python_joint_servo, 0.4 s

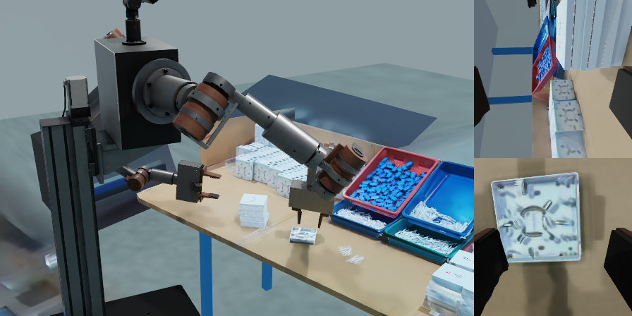R joints -45 58 32 -85 58 74 4, 578 -211 76, 10 24 -96, 76 -64 -8, 61. L joints -38 -114 116 -101 49 -24 81, 368 102 116, 80 -59 -10, -8 6 -99, 72. Torso joints 581. Base. Camera -325 -1639 910, 38 86 -34, 91 -41 0
right.servo_j([-0.783, 1.008, 0.558, -1.477, 1.011, 1.285, 0.068])
right.gripper.move(0.061)
left.servo_j([-0.669, -1.998, 2.031, -1.763, 0.859, -0.411, 1.420])
left.gripper.move(0.072)
torso.move(0.581)
base.move(0.000, 0.000, 0.000)

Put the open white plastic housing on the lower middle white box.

right.servo_j([-0.749, 1.037, 0.517, -1.477, 0.941, 1.321, 0.064])
right.gripper.move(0.060)
